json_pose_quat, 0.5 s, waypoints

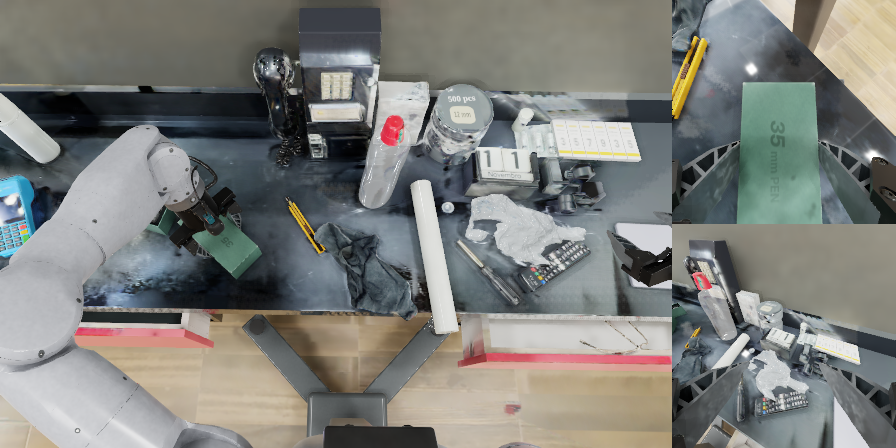R 357 -407 264, 78 30 -55, 37 -93 1, 82. L 405 276 34, -22 -26 -94, -75 66 -1, 74. Camera 114 43 899, 35 0 -94, 1 -100 0
{"right": {"position": [0.357, -0.407, 0.264], "rotation": [0.082, -0.865, -0.168, -0.465], "gripper": 0.082}, "left": {"position": [0.405, 0.276, 0.034], "rotation": [0.155, 0.405, -0.898, 0.073], "gripper": 0.074}}

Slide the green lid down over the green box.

{"left": {"position": [0.406, 0.286, 0.108], "rotation": [0.154, 0.434, -0.884, 0.081], "gripper": 0.059}}
